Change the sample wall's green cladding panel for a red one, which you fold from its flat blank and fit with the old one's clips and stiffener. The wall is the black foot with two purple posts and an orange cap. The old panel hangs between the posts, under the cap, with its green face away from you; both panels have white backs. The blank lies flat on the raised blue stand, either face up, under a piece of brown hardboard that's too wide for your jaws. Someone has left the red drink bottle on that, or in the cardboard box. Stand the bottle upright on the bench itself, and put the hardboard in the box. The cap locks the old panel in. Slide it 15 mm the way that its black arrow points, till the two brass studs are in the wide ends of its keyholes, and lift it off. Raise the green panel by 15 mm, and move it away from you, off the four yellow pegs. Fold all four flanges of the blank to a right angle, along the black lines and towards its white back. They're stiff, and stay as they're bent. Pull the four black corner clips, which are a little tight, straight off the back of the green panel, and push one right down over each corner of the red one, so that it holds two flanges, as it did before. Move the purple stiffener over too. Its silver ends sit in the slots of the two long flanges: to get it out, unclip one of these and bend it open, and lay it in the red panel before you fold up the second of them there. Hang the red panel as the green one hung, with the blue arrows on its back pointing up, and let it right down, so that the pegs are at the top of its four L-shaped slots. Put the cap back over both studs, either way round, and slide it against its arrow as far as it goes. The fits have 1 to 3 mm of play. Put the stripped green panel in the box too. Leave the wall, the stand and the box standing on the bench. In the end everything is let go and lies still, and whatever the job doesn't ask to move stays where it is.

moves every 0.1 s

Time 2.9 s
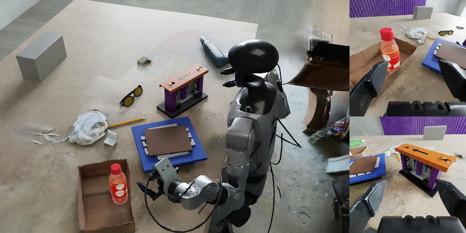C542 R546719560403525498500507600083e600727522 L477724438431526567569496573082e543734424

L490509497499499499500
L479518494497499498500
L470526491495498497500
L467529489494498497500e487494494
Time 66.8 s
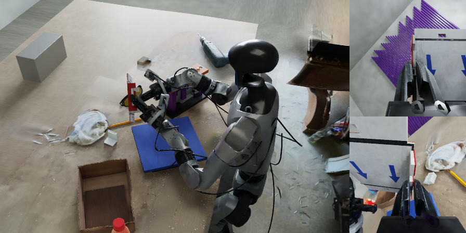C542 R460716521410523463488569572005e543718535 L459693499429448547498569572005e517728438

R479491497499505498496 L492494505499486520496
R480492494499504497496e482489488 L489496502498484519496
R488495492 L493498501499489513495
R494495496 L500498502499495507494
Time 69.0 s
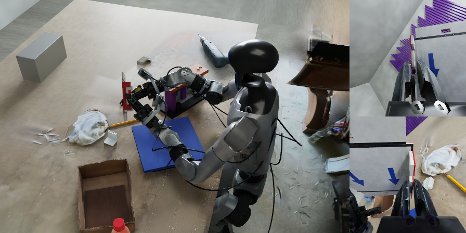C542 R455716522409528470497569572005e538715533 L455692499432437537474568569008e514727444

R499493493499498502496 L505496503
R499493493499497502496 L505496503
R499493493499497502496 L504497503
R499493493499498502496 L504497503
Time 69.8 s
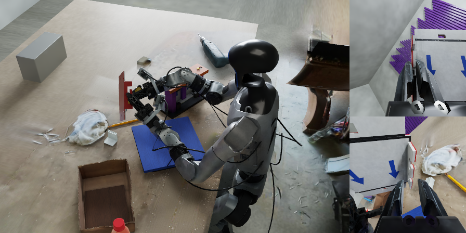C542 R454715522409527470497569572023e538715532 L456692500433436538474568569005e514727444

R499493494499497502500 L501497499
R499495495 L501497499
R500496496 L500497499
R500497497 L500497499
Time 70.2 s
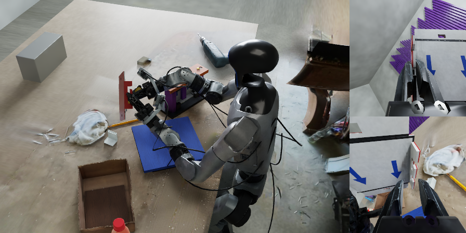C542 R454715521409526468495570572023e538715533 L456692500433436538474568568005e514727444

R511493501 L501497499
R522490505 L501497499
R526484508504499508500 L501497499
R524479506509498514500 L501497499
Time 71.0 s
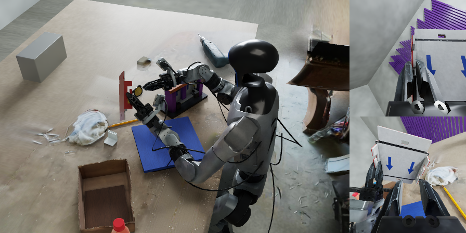C542 R472702524408506462469547583027e551720540 L455691498433438541479569569005e514727442

R550465490514482515500 L485508479503522478496
R552463487512480511500 L489513483503527477496
R543465480512480503500 L498515488502531479496
R534468476512480497500 L505514491502533481496
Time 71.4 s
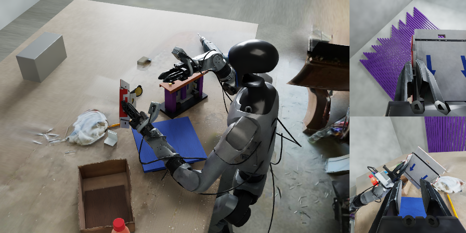C542 R487689518418504443446527580029e556714549 L453697494436456563519570569005e514724431

R517473476512484492500 L511511490503534483496
R504481480510488488500 L516505489504534484496
R495491485507493487500 L521496487508532487496
R492498490505496488500 L523488485511529488496
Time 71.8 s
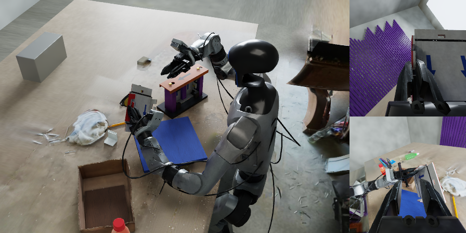C542 R489680510428520433437521574029e547700552 L460700494459464584557561554005e515720425

R492501495503498491500 L521483484513522490496
R493500498502499493500 L517482484513516492496
R494499500500500495500e500487503 L512485486512509493496e507505497
R496498500500500497500e503488504 L510484488511506495496e507506498
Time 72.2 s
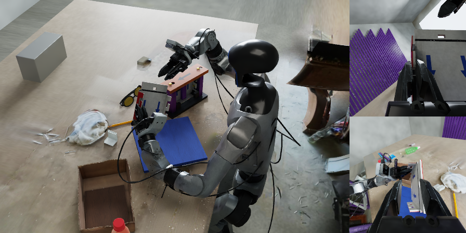C542 R487681509431529433437522575029e545694552 L467696492472457586573549548005e516721424

R497497501 L506487490509503496496
R498496500 L503490492507502496496
R499496502 L501494493506501497496
R498495503 L500495493505500497496
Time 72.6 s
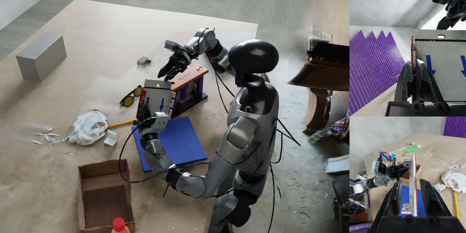C542 R487681508432530433436522574029e545693552 L469693491474452584576544548005e517722424

R498495503 L498497493503499498496
R498496503 L498497494502499498496
R498496504 L496498494
R498496504 L496499494
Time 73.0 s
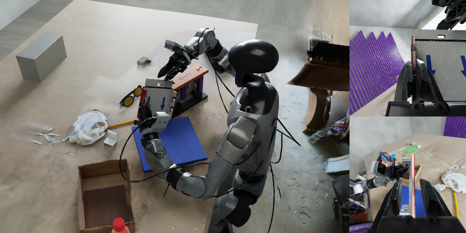C542 R487681508432529432436522574029e545693552 L470693491474451584576543548005e518722423

R498496504 L496499493
R498496504 L496499493
R498496504 L495499494
R498496504 L495499494
R498496504 L495499494
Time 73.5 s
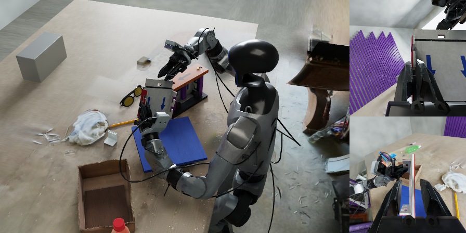C542 R487681508432529432436523574029e545693552 L470693491474451584576543548005e518722423

R499496503 L495499494
R499496502 L495499494
R500498501 L495499494
L495499494
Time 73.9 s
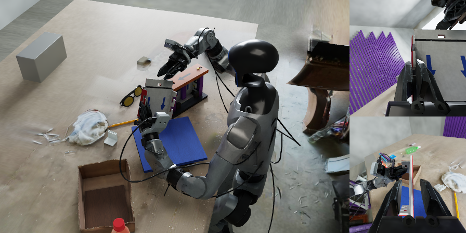C542 R486680508432528433437524574029e545693552 L470693491474451583576543548005e518722423

L495499494
L496500495
L498501496
L499500498
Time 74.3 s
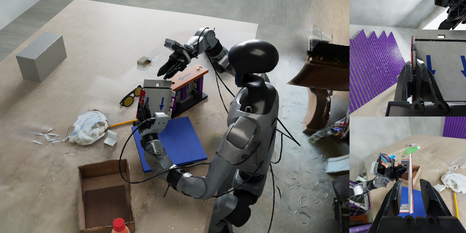C542 R486680509431528433437523574029e545693552 L469692490473451583576541550005e518722423

hold
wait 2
R494504495499500499500
R488507490
R484509487499500499491
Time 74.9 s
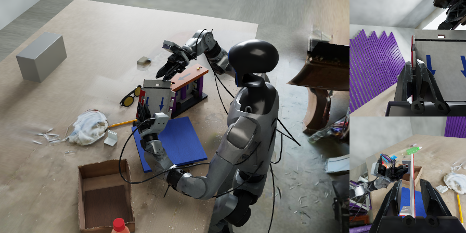C542 R484681506432527432436525573027e544694551 L469692489472451583576541550005e518722423

R483509488500501500491
R485507488501501500495
R486505489
R491503494
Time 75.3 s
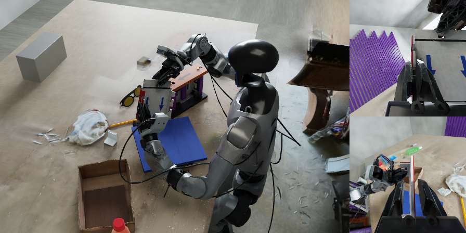C542 R480683502432527432436525573021e540695548 L469692489472451583576541550005e518722423

R495502498
R498501500
hold
R498501499500500500479
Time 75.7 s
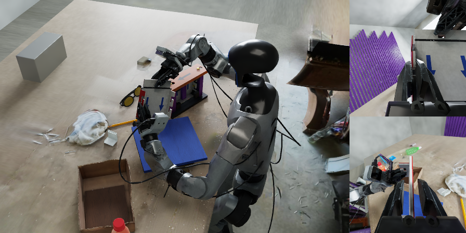C542 R479683502432528432437525573015e540695548 L469692489472451583576541550005e518722423

R499500499500500500479
R499500499500500500492
hold
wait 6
R497505498507503502496 L498506498499498497496
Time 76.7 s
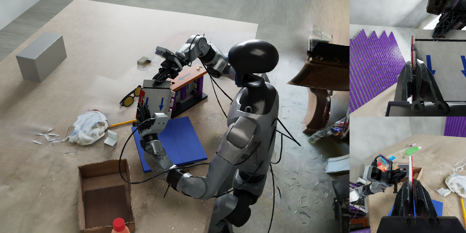C542 R479684502432528432437525574005e539695548 L469693489472451582576541550005e518722422

R494510496514506504496 L496511495497496493496
R491514494519507507496 L494515493496494490496
R490515495521508507496 L493516493495494489496
R489516495521507507496 L493516494495494488496
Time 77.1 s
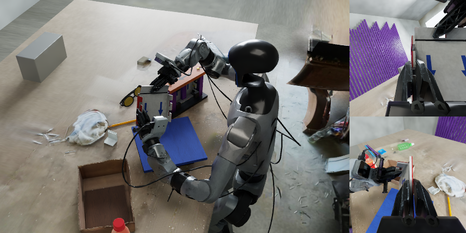C542 R476688499425536444442505581005e537694546 L467698486462458582577535553005e521721419

R489516494521506508496 L493515493496493489496
R489517494521505508496 L493516493496493489496
R489516493521504509496 L493516493496493489496
R489516493521503509496 L494514492496492489496
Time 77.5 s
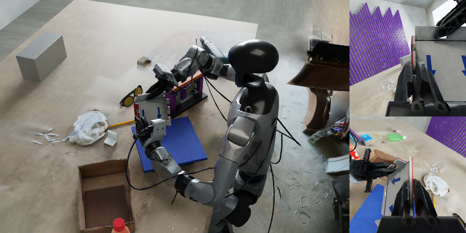C542 R473694496419542458446480582005e534694542 L465704483451468581577528558005e524719415

R489516493521503509496 L494515492496492489496
R490516492520502509496 L494514492496492489496
R489516492520501510496 L494514492496492490496
R490516491520500511496 L494513491496492490496
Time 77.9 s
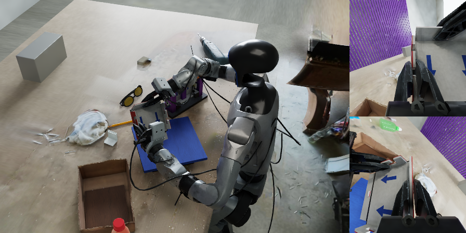C542 R470700493415542470451455575005e532693539 L463710480440480578575521563005e526717412

R490516491520499511496 L494513491497491490496
R490516491519498512496 L495513491497491490496e506499496
R490516491519498512496 L495513491497491491496
R491513491516498512496 L495511491497492492496
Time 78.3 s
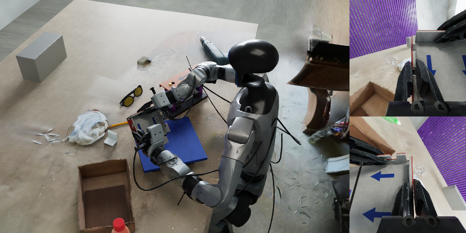C542 R467707490410538477456433561005e530694536 L462716477431492572571515569005e528716410

R492512493514498511496 L496509492497493493496
R495506495508498507496 L497504495498495496496
R497501499505500504496 L499499498
R498499500 L500496500
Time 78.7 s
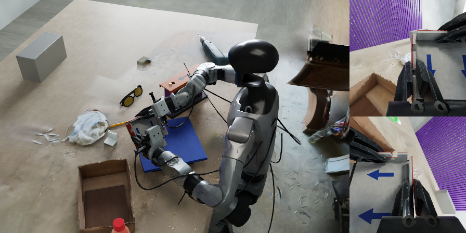C542 R465710488409534478460425553005e529694535 L461719475427498568568513572005e529715409

R499499501 L500495500
L500495500
L500495501
R499499501 L500495501
R499499501 L500495501
R499499501503501504496 L501495501
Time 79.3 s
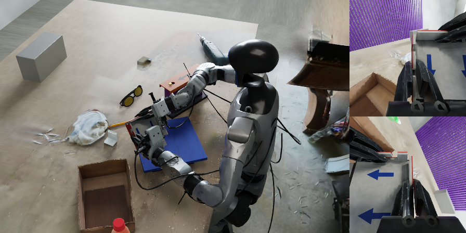C542 R465710488408534479460425553005e529694534 L461719475427498568567513573005e529715409

R499499501505501507496 L501495501
R499499501505501506496 L501495501
R499500502503501504496 L501495501
R499501503 L501494502
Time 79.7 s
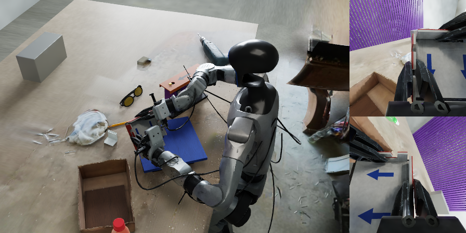C542 R465709487407530480464421549005e529695534 L461719475426499567567513573005e529715409

R499500503 L502494502
R499500503 L502494502
R499501504 L502494502
R499501504 L502494502
R499500504 L502494502
R499501504503502503496 L502494502
R500502503505503505496 L502495502
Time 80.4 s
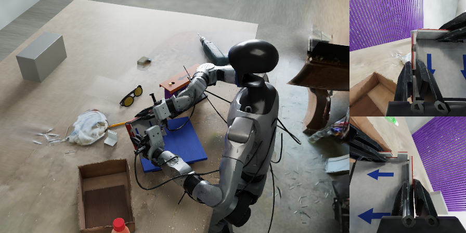C542 R465709487406528480466419548005e529695533 L461719474426499567566514574005e529715409

R500502504505503504496 L502496502
R499503505503502502496 L502496502
R499503505 L502496503
R499504505 L502496503
